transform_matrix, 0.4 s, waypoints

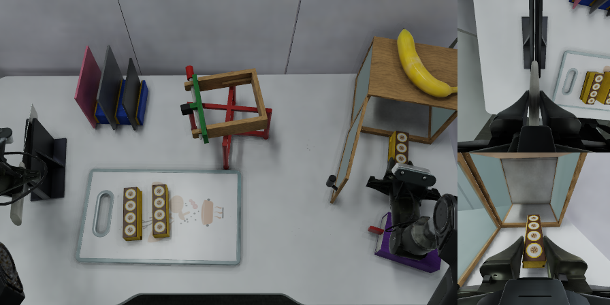R 403 -369 53, 91 -18 -38, -20 -98 -1, 33. L 301 455 145, 3 1 -100, 12 -99 -1, 18. Camera 5 4 999, 41 2 -91, 2 -100 -2
right matrix: 0.369 -0.198 0.908 0.403 -0.080 -0.980 -0.181 -0.369 0.926 -0.006 -0.377 0.053; gripper: 0.033
left matrix: 0.992 0.121 0.031 0.301 0.121 -0.993 0.011 0.455 0.032 -0.007 -0.999 0.145; gripper: 0.018

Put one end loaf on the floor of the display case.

right matrix: 0.363 -0.200 0.910 0.413 -0.076 -0.980 -0.185 -0.370 0.929 -0.003 -0.371 0.053; gripper: 0.031
left matrix: 0.992 0.121 0.032 0.302 0.121 -0.993 0.010 0.455 0.033 -0.007 -0.999 0.145; gripper: 0.042
